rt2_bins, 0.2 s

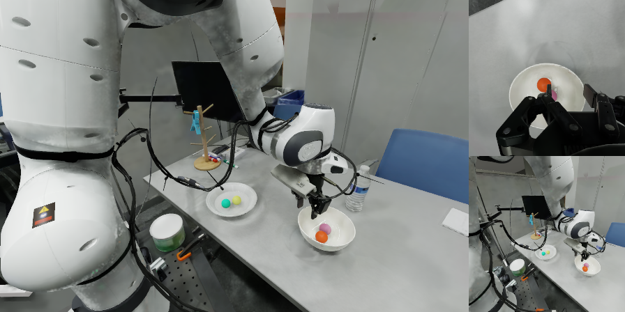R 528 -25 134, 3 -2 -100, 6 100 -2, 56. Camera 92 -326 625, 44 75 -49, 84 -54 -6

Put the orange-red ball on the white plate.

0 134 117 127 128 128 129 92
